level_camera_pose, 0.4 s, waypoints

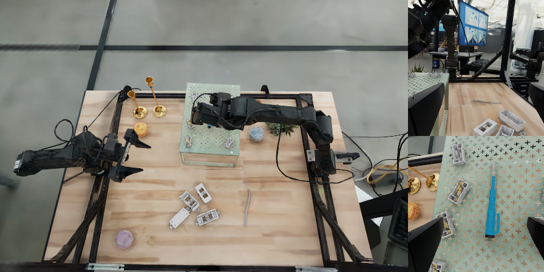R 22 799 447, -27 80 54, 95 30 4, 81. L -212 796 285, 97 -13 -19, -20 -6 -98, 81. Camera 1022, -1 91 42, 100 1 0
R505700362473580554595530504081 L447699321597487481480494402081

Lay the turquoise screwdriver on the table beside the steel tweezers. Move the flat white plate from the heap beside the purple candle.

R504704365481580557596527495081
